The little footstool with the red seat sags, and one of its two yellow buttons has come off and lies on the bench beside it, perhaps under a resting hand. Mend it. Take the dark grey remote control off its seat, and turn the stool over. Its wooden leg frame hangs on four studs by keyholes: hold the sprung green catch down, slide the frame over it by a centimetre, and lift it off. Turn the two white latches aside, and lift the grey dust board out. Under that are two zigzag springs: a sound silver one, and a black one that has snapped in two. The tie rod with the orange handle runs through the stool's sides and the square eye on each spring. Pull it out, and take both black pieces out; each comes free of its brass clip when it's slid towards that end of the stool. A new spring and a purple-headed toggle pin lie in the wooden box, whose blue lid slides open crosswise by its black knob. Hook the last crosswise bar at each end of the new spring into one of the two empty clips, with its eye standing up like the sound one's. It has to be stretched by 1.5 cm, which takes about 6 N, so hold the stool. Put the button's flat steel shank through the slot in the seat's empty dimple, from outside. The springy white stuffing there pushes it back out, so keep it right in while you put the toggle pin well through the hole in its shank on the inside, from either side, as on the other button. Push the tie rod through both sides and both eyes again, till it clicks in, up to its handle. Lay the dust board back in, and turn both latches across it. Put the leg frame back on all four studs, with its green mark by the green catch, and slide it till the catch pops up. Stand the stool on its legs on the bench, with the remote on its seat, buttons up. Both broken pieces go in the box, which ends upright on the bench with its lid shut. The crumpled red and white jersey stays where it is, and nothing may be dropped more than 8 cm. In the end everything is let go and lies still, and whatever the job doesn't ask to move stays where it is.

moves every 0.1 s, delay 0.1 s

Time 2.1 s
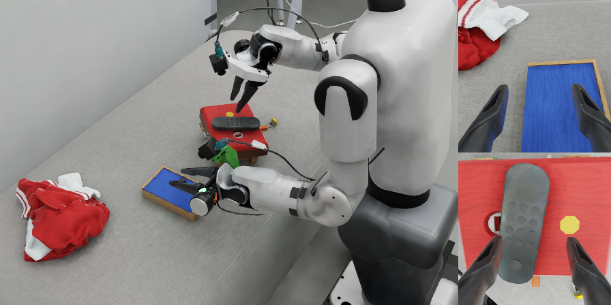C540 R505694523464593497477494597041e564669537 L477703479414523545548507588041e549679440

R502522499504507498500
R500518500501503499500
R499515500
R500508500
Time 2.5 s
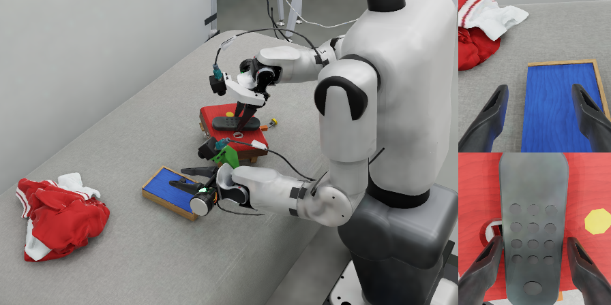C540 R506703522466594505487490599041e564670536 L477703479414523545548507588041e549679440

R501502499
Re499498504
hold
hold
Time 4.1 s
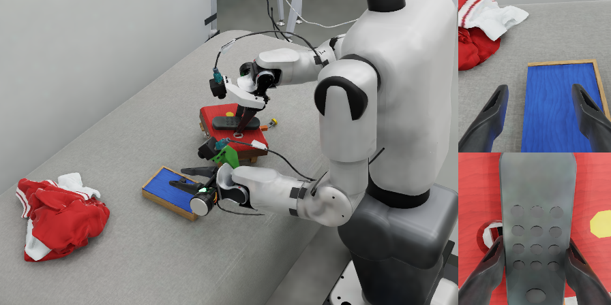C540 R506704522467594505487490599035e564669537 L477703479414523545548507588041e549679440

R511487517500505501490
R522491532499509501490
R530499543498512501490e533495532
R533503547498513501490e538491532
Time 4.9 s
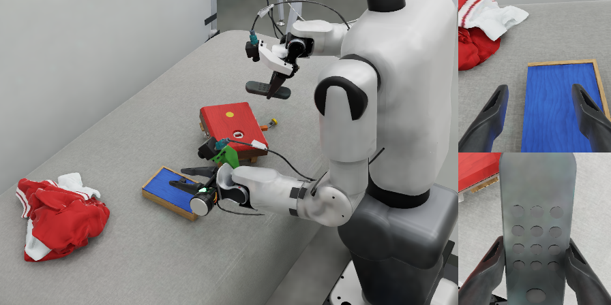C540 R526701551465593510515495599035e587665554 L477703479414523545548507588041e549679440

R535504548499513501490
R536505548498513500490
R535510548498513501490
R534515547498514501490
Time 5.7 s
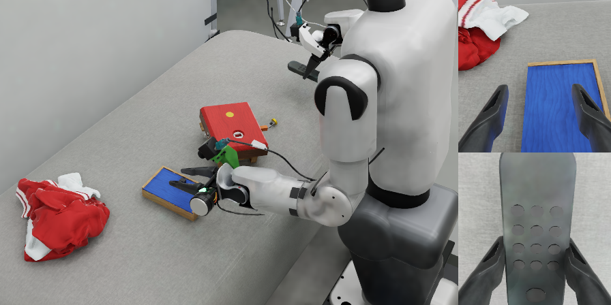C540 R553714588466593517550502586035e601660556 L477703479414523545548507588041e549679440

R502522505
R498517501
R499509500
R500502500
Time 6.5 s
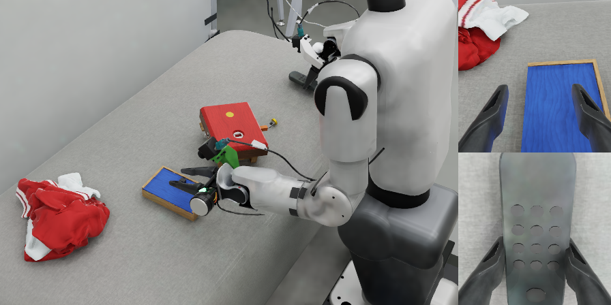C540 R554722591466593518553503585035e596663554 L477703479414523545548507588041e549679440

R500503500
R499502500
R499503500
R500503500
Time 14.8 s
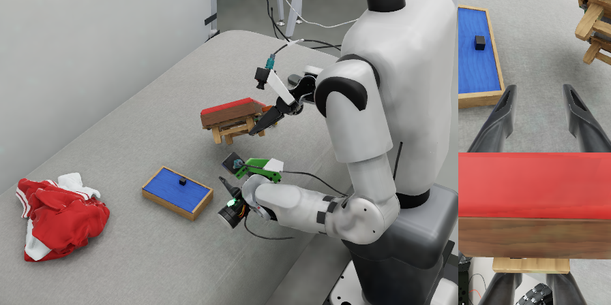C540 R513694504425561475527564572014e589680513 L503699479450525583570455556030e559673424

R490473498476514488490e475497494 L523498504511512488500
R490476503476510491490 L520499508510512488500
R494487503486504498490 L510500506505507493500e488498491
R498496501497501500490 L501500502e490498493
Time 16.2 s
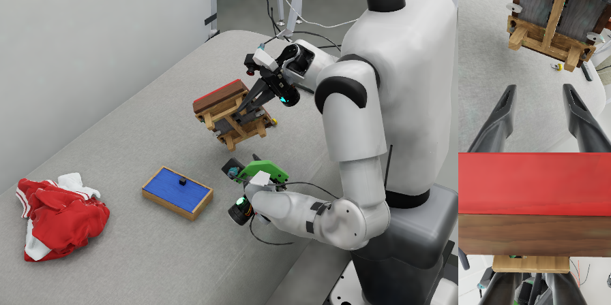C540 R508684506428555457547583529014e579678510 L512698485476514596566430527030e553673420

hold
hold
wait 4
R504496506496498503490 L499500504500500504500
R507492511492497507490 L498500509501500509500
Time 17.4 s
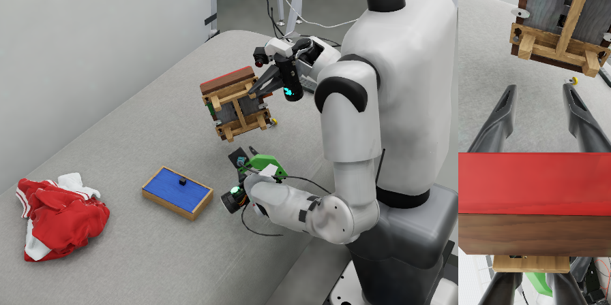C540 R514677514423525441524597509014e583679513 L510698494472503596584453526030e549676427

R514489524487497513490 L493498533504500529500
R509491517490498509490 L493498531503500527500
R504495508495499505490 L495498522503500519500
R501499503e508500512 L497498514502500512500
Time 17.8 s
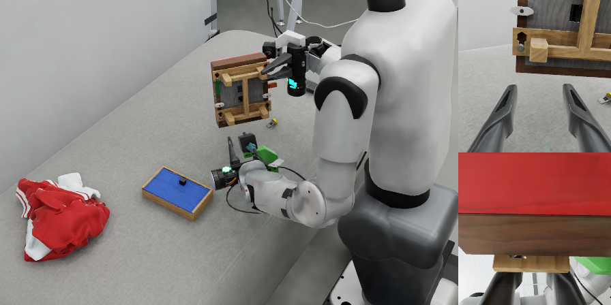C540 R519673522424500435507599492014e586680518 L507698505473488596596488525030e542679438

Re508500512 L498499507501500506500
L500499503
hold
hold
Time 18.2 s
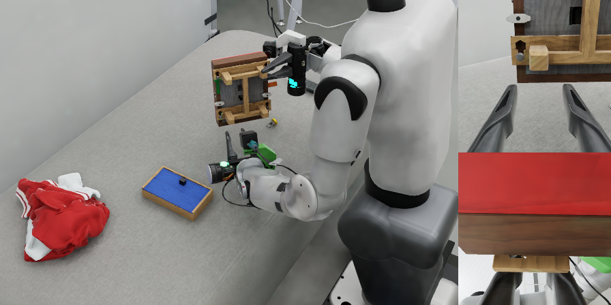C540 R519672522424499435506599491014e588680521 L506698509475483595597497525030e540679442

hold
hold
hold
hold
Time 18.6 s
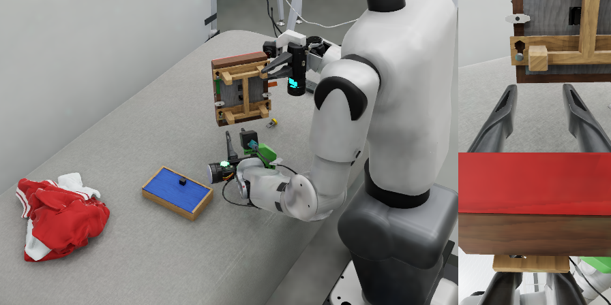C540 R519672523424499435506599491014e588680521 L506698509475483595597497525030e540679442

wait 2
L497500507497500498500
L494499514494501497500
L493497516496501498500
L494497516
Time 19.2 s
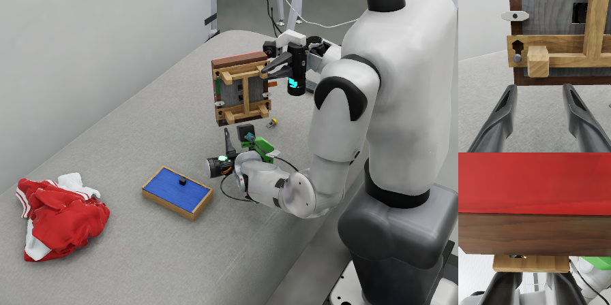C540 R519672523424499435506599491014e588680521 L505698513475489596597496524030e539679444

L495498515
L496498514
L498499508
L499499503
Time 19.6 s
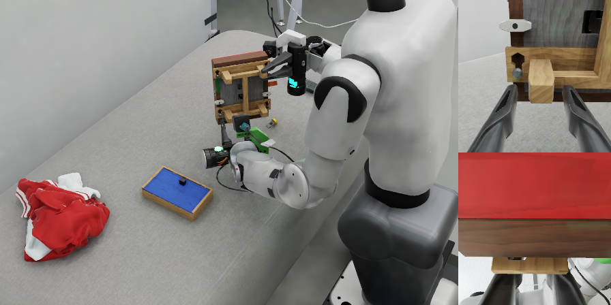C540 R519672523423499436505599491014e588680521 L503697518475490596597496525030e537679449

hold
hold
L500500500500500500469
L500500500500500500469
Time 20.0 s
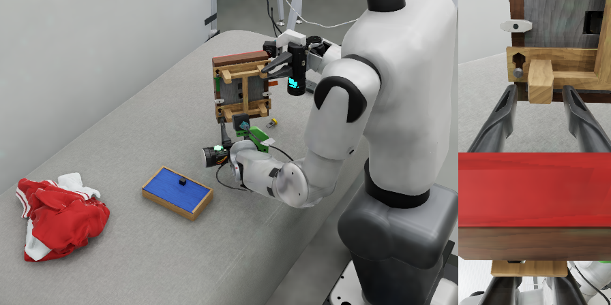C540 R519672523424499435505599491014e588680521 L503697519475490596597496524023e537679449

L500500500500500500484
L500499500500500500487
L500500500500500500487
L500500500500500500487
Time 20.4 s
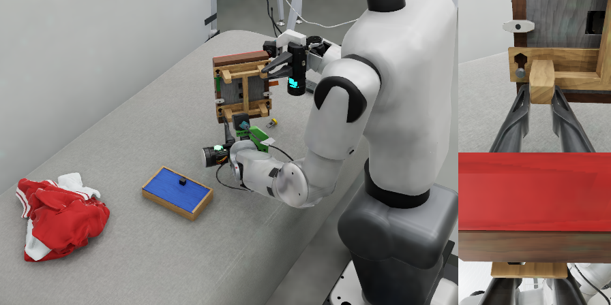C540 R519672523424498435505599491014e588680521 L503697519475490596597496525014e537679449

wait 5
L500500500500500500517
L500499500500500500517
L500500500500500500512
hold
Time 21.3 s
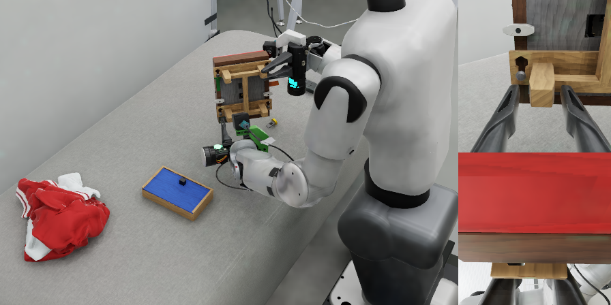C540 R519672523424498435506599491014e588680521 L503697519475490596597496524028e537679449

hold
hold
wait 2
L502500494
L503501487500500501500
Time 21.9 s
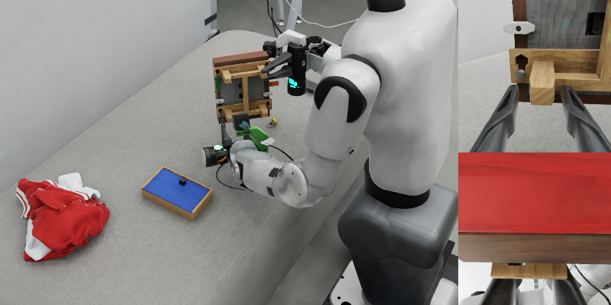C540 R519672523424498435506599491014e588680521 L503697518475490596597496524028e537679449

L503503489493498515500
L502501495487497528500
L502501498484497534500
L501501498482497537500
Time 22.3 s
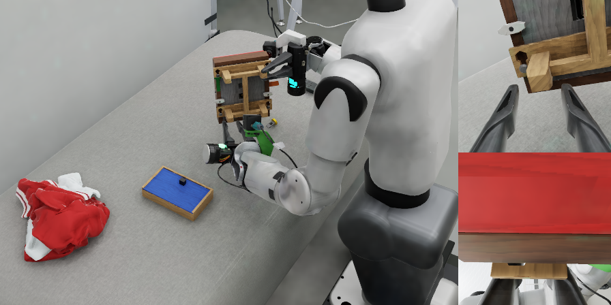C540 R519672523424498435506599491014e588680521 L504697515475495597593527526028e537679444

L502500498482497538500
L502500498483496538500
L502500498483496538500
L502500498483497538500
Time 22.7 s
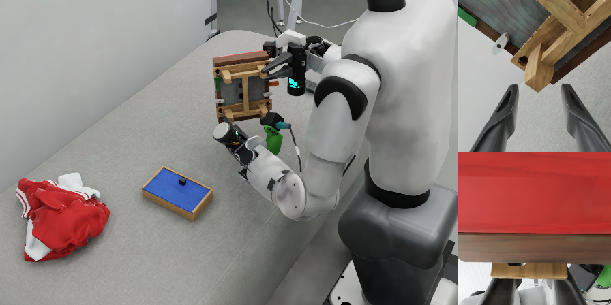C540 R519672523424498435506599491014e588680521 L505697515470504595565574517028e536678440

L501500499485497533500
L500499499487497530500
L500498499490498522500
L501499499493499514500
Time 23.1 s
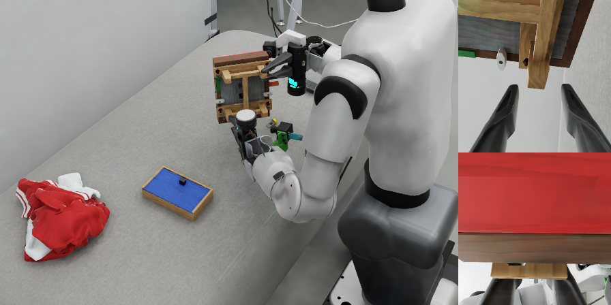C540 R519672523424498435506599491014e588680521 L505697514461509592514599496028e535678438

L500500500497500507500
hold
hold
hold
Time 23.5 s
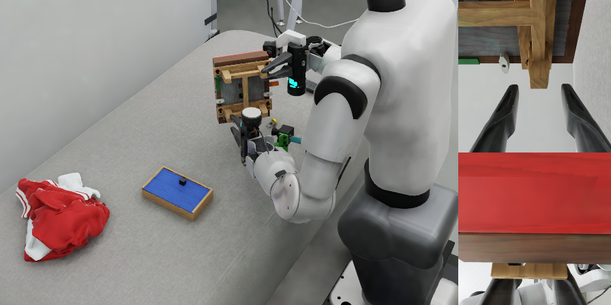C540 R519672523424498435506599491014e588680521 L505697514460509591505600492028e534678438

hold
L498500504
L495501507499501499500
L495501510
L494501512
L495501511
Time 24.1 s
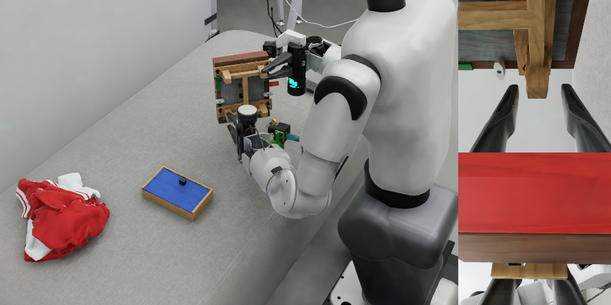C540 R519672523424498435506599491014e588680521 L503698517461511591506599491028e533678440

L496500510
L499500506
L500499502
hold
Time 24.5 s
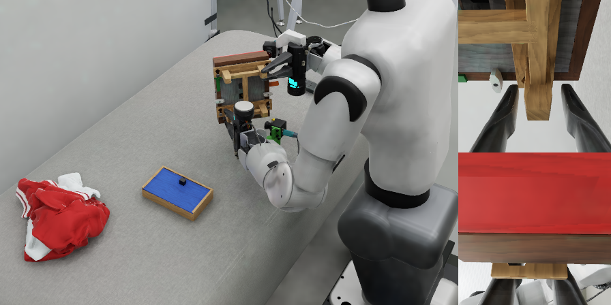C540 R519672523424498435506599491014e588680521 L502698521461510591506599491028e532678444

hold
L500500500500500500471
L500500500500500500471
L500501500499500500485
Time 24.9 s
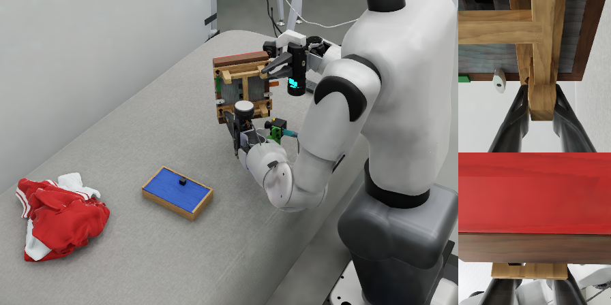C540 R519672523424499435506599491014e588680521 L502697521461510591506599492014e532678444

L500501500499500500487
L500501499499500500487
L500501499499500500487
hold
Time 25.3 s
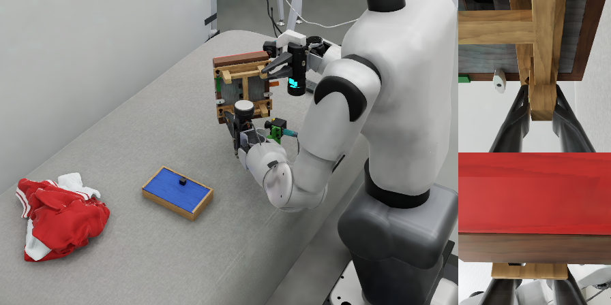C540 R519672523424499435506599491014e588680521 L502697521461510591506599491014e532678444

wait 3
R500500499500500500517
R500500499500500500517
R500500500500500500512
L500498501
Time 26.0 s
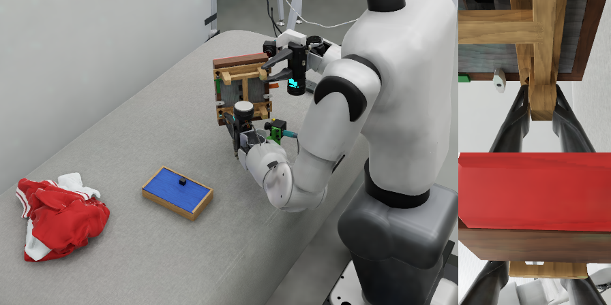C540 R519672522424498435505599491029e588680521 L502698520461512591506599490014e532677444

L500498501
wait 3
R504501503
R507501506
R514500512
R519499516e521497518
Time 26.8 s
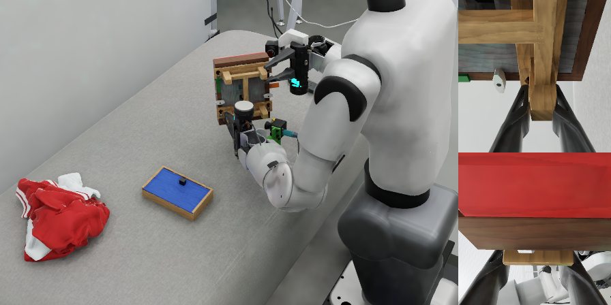C540 R521672524424498435506599491029e589680522 L502698520461511591506599490014e532678444

R515500513e520496518
R511502508
R505500504
hold
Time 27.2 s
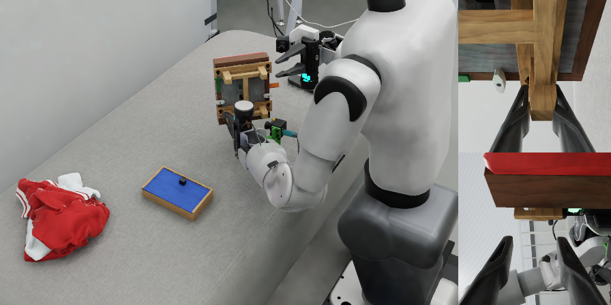C540 R527673529424499435506599491029e595679527 L502698521461511591506599490014e532677444

hold
hold
R502501502506498499500 L501501496495500499490
R504502504511496499500 L501503492489500498490
R507504509522493499500 L502507485479499497490
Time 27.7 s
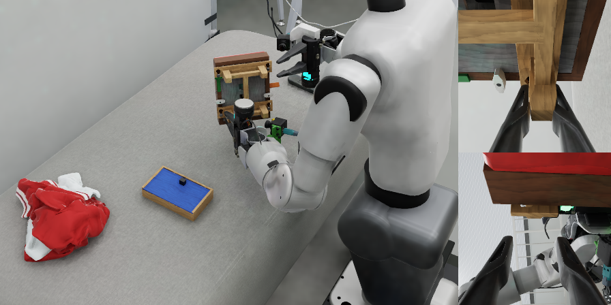C540 R528673530425503434507600497029e596678530 L502698520461516591507599485014e531677443

R510507513531490498500e511485536 L503508480472499496490
R511508514534489498500e513481539 L504507479470499496490
R511510514534488498500 L504507480469499496490
R506512510534489498500 L503505484472499496490
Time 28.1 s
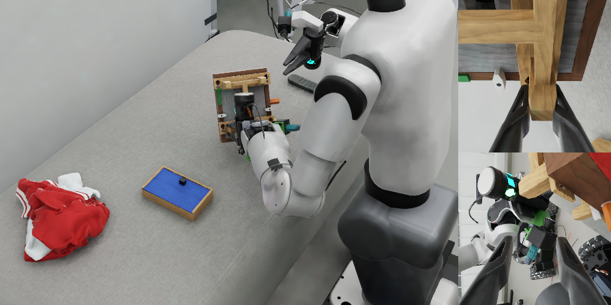C540 R531676535434531432507593535029e599673541 L503701513461549578512586451014e530676438

R502514506535489498500 L501503487476499497490
R496518500535488498500e496484522 L500506482467499498490e437455518
R491521495534488498500e489487519 L498508477459499497490e443449531
R485525490534488497500 L497508475454499497490e452445543
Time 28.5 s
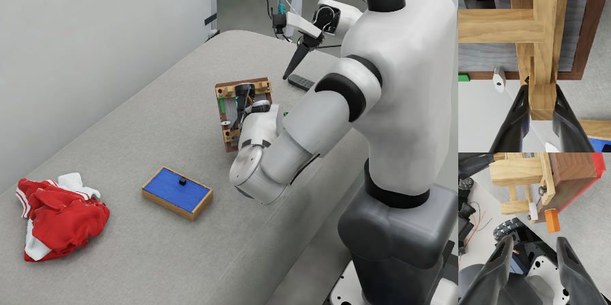C540 R532684537447569451498557582029e598667550 L506702509467576556518564425014e514667442

R480526486533489498500 L494507474450498498490e464444552
R478526484532489499500 L492510478455498500490e478453551
R478526484532489498500 L490512482463498502490e490464547
R484519487523491498500 L490511492480499503490e499480530
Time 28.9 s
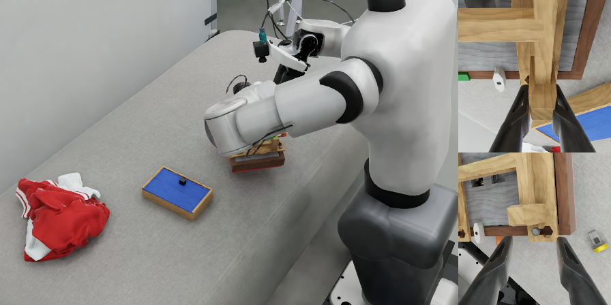C540 R524696532456588485484509598029e587668551 L507707502472595512522519404014e504654455

R489511490514494499500e481498498 L493511501496500502490
R495506496507498500500e490496502 L498508500
R498501499 L500503498
L500501498
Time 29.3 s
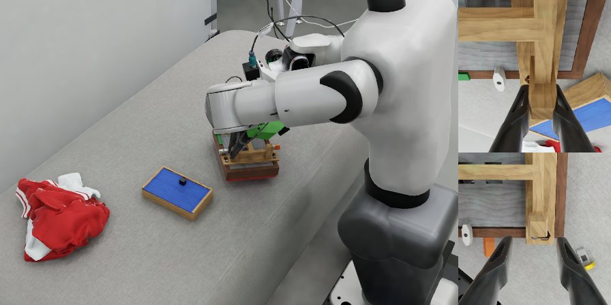C540 R520700529457590499478491597029e580668549 L505710502470595503522510403014e504650462

L500501498
L500502498
L500502498
hold
hold
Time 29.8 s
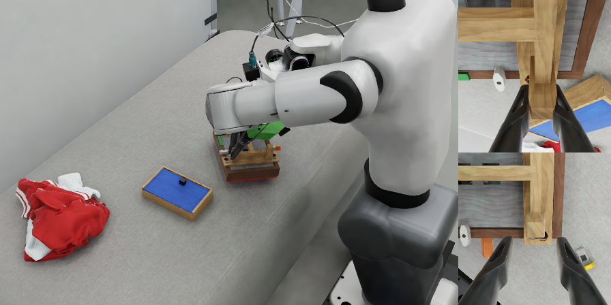C540 R520700529457590499478491597029e580668549 L505710502470595503522509403014e504650462

hold
L499501500
L499502500
L500503500
L501502501e499491508
L501502501e499488511
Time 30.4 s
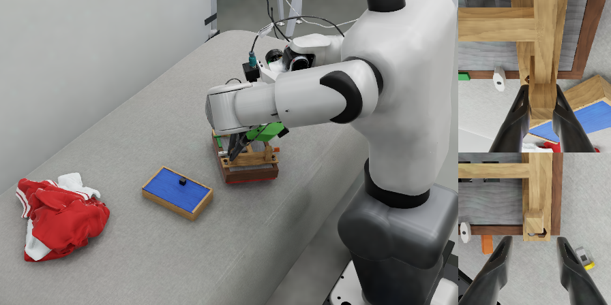C540 R520700529457590499478491597029e580668549 L505711501471596502522509403014e504650462

L497501502
L499502501
hold
L500502501e501492509
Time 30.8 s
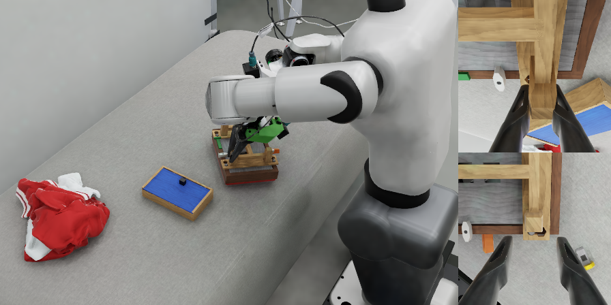C540 R520700529457590499478491597029e580668549 L505712501470595502522509403014e504647465

L500503501e501490511
L500500500
hold
hold
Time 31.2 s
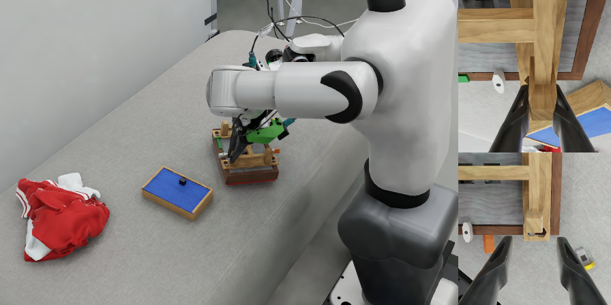C540 R520700529457590499478491597029e580668549 L505712501470595502522509403014e504645467

hold
hold
L499500500500500500514
L499500500500500500513
L500500500500500500509
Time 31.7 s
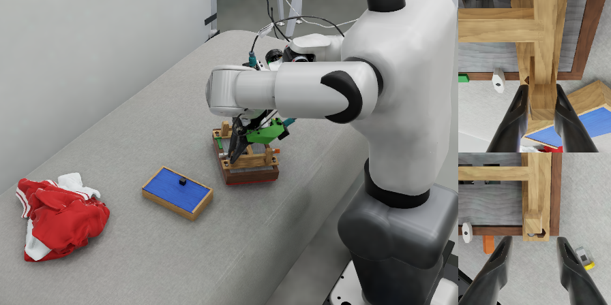C540 R520700529457590499478491597029e580668549 L505712501470595502522509403020e504645467

hold
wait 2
L500494500
L500487499
L496484498506491494500
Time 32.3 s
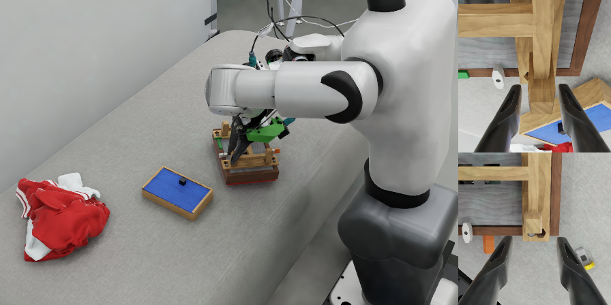C540 R520700529457590499478491597029e580668549 L505711501470595502522509403025e503644466

L493485497511483489500e488485482
L490490496515478486500e489490477
L488495496516476484500
L489497496517475483500
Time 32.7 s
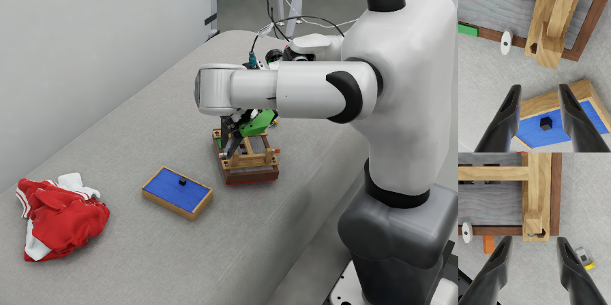C540 R520700529457590499478491597029e580668549 L502706500485598514549519415025e499640458

L489497495517474483500
L491499501516475483474
L491500509516475484474
L497502524515477485489
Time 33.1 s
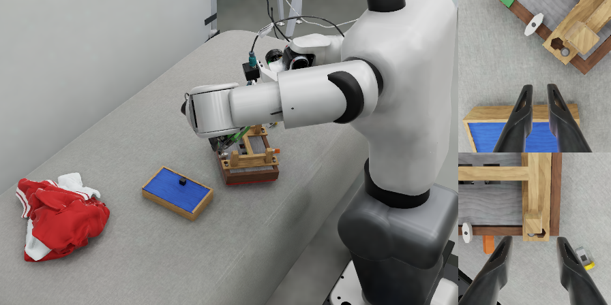C540 R520700529457590499478491597029e580668549 L497705500501593536581521446005e498642449

L501503535514479486500
L505503530510486490500
L504503519506492494500
L502501510503496496500
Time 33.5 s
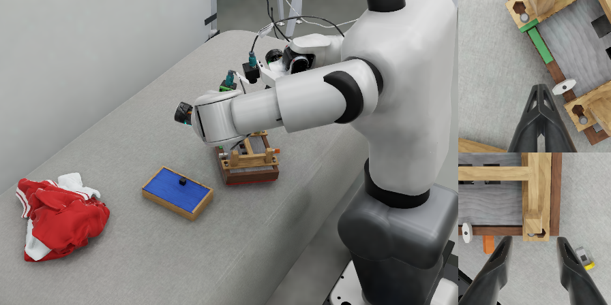C540 R520700529457590499478491597029e580668549 L497705512504585553595513472000e500648452

L501500503
hold
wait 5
R500505500
R500510499501499500500
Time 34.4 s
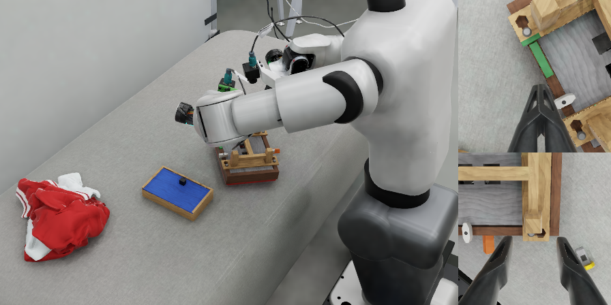C540 R520700529457590499478491597029e580668549 L498705513505584554596511474000e501649453

R500515498
R499517499501499499500
R499516500
R498514500
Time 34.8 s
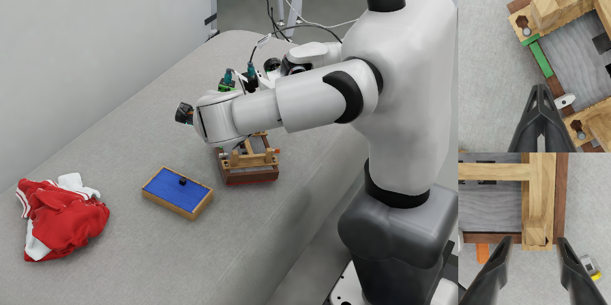C540 R519706529457590500477489597029e579669548 L498705513505584554596511474000e501649453

R498512500
R498511500
R499506500
hold
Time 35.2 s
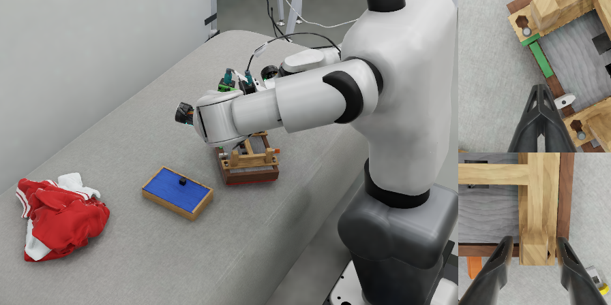C540 R518711529457590500477489597029e579670546 L498706513505584554596511474000e501649453

hold
hold
R501500499500500500471
R501500499500500500471
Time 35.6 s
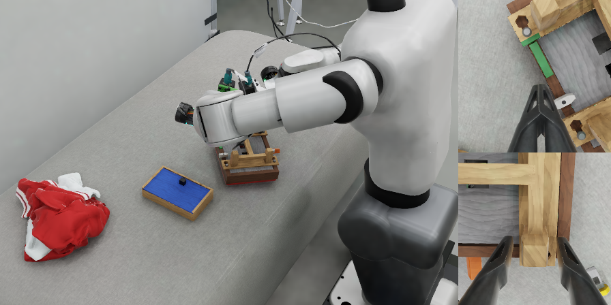C540 R518711529457590500477489597022e579670546 L498706513505584554596511474000e501649453

R500500500500500500486
R500500500500500500487
R500500500500500500487
R500500500500500500487
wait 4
L501505502503500500500
L501510504506500499500
L502515504509500497500
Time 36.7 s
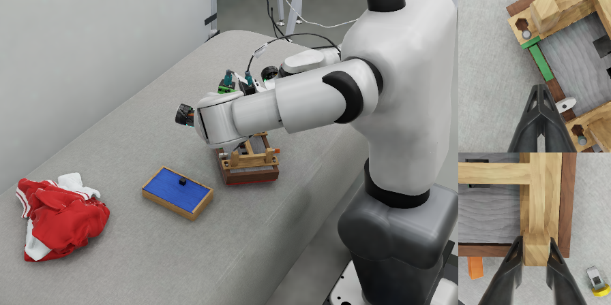C540 R518711529457590500477489597014e579670546 L498707514505582557596511475000e502650453

L502517505510500497500
L502515505508500497500
L502512504507500498500
L501507502504500499500
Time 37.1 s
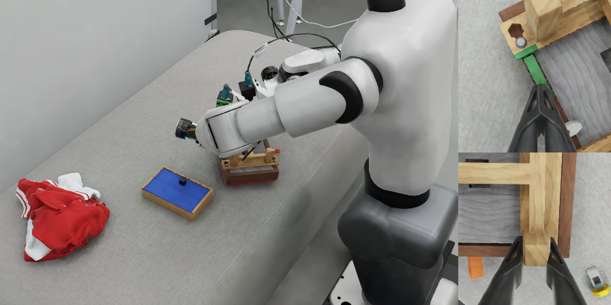C540 R518711529457590500477489597014e579670546 L498713516508573567597511477000e505655455

L501502500
hold
hold
L499501500
L499502500
